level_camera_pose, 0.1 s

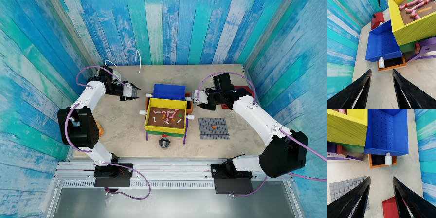R 175 677 431, -44 80 41, 13 -39 91, 43. L -155 666 479, 81 55 21, -11 48 -87, 44. Camera 852, -2 87 49, 100 2 0
R544669358456580541513461591043 L461667370581555521489548413044

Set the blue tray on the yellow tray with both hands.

R542670363454583532510469595044 L460672374570570516490532406044
